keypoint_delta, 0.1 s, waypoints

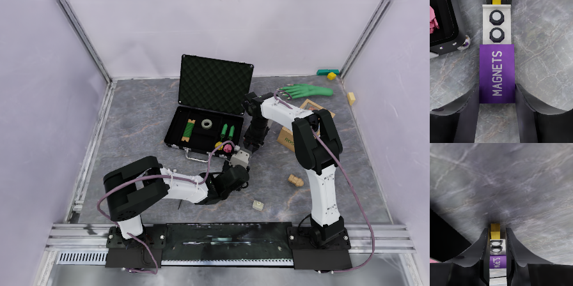R 120 844 445, -2 100 -6, 87 -1 -49, 17. L 60 840 342, 39 59 71, 87 1 -49, 38. Camera 859, -2 87 50, 100 3 0

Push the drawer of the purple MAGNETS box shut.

R487498474513500496483500512 L500499500467501519533503481
